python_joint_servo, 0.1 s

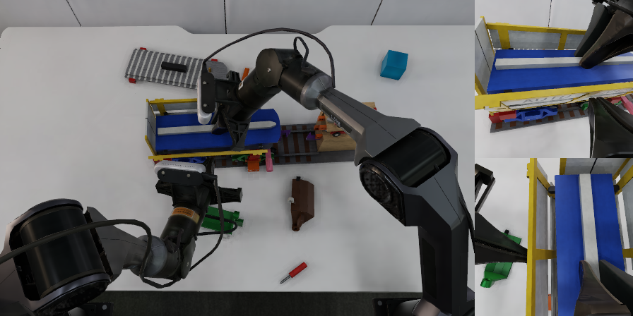R joints 33 128 -103 28 56 -73, 376 43 140, -2 49 -87, 100 5 0, 14. L joints -63 113 -29 -50 -61 -3, 294 61 129, 89 -24 -39, -18 -97 18, 0. Camera 11 5 845, 38 0 -92, -2 -100 -1
right.servo_j([0.572, 2.238, -1.790, 0.489, 0.970, -1.273])
right.gripper.move(0.014)
left.servo_j([-1.100, 1.971, -0.498, -0.880, -1.068, -0.049])
left.gripper.move(0.000)

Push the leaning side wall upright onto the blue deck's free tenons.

right.servo_j([0.576, 2.247, -1.789, 0.492, 0.956, -1.275])
right.gripper.move(0.000)
left.servo_j([-1.101, 1.971, -0.496, -0.886, -1.063, -0.047])
